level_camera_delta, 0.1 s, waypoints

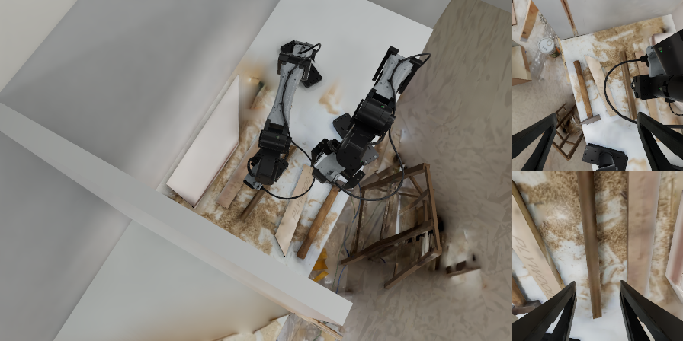R 38 1290 408, -6 100 -8, -80 0 60, 54. L 196 1077 332, -34 88 -33, -73 -3 68, 98. Camera 1394, 0 95 31, 100 0 0

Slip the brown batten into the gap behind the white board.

R503522489504497499499 L500500500500501500500
